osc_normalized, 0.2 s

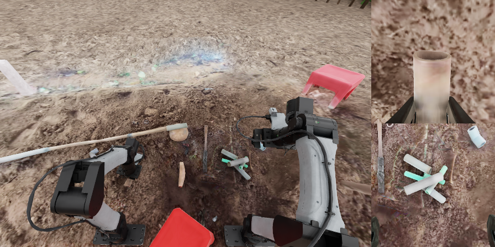R 271 -311 328, 45 1 -89, -2 -100 -3, 98. L 245 277 39, 2 15 -99, -17 -97 -15, 28. Camera -90 8 835, 66 -1 -75, 1 -100 2

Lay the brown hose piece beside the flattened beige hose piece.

[0.000, 0.000, 0.000, 0.000, 0.000, 0.000, -1.00, 0.054, -0.170, 0.050, -0.041, -0.015, 0.039, 0.58]
